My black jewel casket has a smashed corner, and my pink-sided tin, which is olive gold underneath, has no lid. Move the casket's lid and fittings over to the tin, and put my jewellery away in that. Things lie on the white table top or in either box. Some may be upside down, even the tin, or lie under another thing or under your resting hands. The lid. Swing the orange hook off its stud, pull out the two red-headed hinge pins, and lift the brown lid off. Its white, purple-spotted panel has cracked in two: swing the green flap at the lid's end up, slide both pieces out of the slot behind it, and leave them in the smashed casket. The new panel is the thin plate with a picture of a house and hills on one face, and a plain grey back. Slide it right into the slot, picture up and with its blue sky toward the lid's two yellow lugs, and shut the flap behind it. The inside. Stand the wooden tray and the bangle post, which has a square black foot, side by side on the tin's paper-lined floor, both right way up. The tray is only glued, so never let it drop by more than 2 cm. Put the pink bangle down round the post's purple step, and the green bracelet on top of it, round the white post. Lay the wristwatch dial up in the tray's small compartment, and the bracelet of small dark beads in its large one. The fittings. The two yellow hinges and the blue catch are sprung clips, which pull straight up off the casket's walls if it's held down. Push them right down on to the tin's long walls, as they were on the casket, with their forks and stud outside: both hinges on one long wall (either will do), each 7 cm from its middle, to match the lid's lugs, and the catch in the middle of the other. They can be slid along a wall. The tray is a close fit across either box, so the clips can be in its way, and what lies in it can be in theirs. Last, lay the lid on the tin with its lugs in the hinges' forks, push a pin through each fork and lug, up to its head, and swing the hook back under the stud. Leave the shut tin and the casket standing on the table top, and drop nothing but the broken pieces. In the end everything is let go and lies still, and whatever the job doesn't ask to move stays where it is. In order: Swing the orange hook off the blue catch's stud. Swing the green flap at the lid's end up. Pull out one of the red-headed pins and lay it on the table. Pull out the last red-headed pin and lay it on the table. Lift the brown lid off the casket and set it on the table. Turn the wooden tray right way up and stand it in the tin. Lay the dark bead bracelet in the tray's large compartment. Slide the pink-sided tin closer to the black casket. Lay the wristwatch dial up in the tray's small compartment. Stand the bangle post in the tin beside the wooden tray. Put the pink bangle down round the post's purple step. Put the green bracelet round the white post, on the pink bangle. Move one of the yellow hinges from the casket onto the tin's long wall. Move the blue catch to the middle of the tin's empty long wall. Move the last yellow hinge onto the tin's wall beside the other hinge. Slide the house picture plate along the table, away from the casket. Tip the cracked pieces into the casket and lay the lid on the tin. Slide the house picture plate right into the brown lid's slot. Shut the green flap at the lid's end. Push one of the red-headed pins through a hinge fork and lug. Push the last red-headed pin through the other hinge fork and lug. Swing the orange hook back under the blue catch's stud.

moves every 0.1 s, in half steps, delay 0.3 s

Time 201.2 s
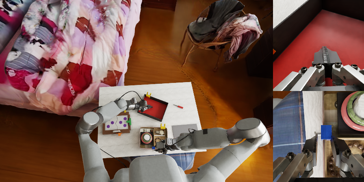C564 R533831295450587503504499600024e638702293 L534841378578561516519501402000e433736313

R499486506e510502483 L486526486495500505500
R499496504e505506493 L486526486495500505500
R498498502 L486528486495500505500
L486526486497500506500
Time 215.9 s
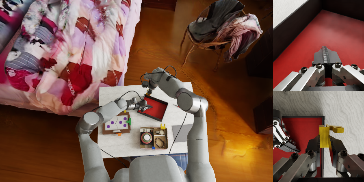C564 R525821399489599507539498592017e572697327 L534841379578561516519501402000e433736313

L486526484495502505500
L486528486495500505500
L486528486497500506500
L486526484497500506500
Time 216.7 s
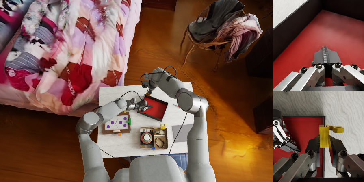C564 R525821398489599506539498592017e572697327 L534841379578561516519501402000e433736313

L476498483495502505520
L466470482497500506520
L471458488498500504516
R497494477500496500490 L475444493500500500505
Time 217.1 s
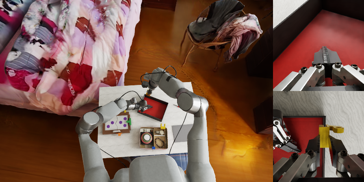C564 R525821398489599506539499592017e572697327 L534841378578561515519501402001e432735313

R494488453500492500490 L467440490
R490488448500492500490 L461446493
R487494440500490500490 L455456488e451476476
R487500430500488500490 L443464485e445480469
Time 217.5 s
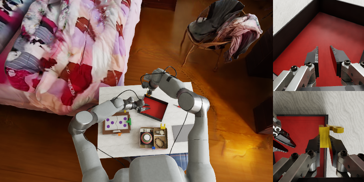C564 R525820395489599506538498593017e573695327 L527832376576563515519500402019e424728311

R486502422500486502490 L437462488
R490502448498492502490 L463474493
R492500451498492500490 L464484481500502498500
R491500440502490498490 L452490464
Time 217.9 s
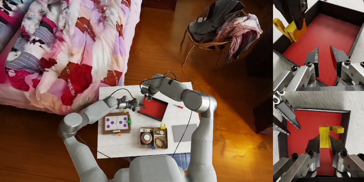C564 R523819383488599506531498595017e578688325 L517824374576563515519500402019e414722306

R488502424500488500490 L436492462498502498500
R490502448498492500490 L465494473e469502472
R492500453500492500490 L465500471501502496500e468508470
R489500442502490500490 L457496458501504492500
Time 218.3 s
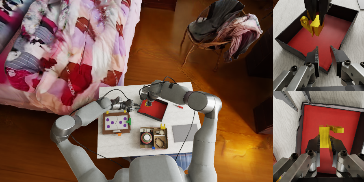C564 R521819372488599505525498597017e581684323 L508820370577562514518500402019e407719301

R486502424500486500490e502474488 L440502450499504494500
R492502451500492500490e491478493 L464504469
R496500453500492500490 L466504469499502496500
R495502443502490500490 L455498458501504494500
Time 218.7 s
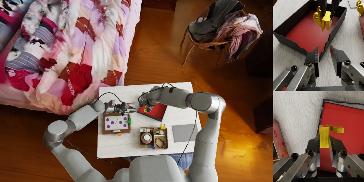C564 R519819360488599505519498598017e583680321 L499819363580559513516500401019e400720294

R490502424500488500490 L438504450499502494500
R492502451500492500490 L466504467e476508467
R492500453500492500490 L466504467499502496500e478510465
R491500442502490500490 L457498460501502494500
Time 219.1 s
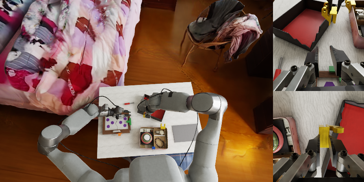C564 R518820349487599504513497599017e583677320 L490819356582556511513500401019e395720287

R486502424500486500490 L439502454501502494500
R492502451498492500490 L464502467
R496500481 L463504471
L453500460499502496500
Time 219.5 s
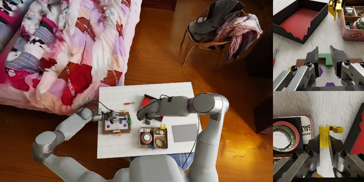C564 R516820338487599504506497600017e584675319 L481819348584553510512500401019e390721280

Re486490496 L440502450499502494500
Re484488496 L461504471e484514464
L463510471498502498500e486518466
L456508464501502494500
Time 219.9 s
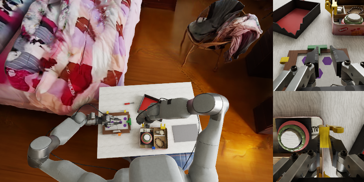C564 R516820334487599503504498600017e583674318 L473819341586550508510500400019e386721274

L445518461501500496500
L463514473
L478522483498500498500
L484528486e503530494
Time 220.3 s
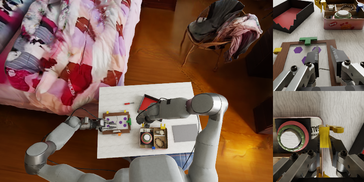C564 R516820334487599503504497600017e581673318 L464821334588547507508500400019e384723267

L484532486498502498500e503534492
L487524492
L490520497
L493516495
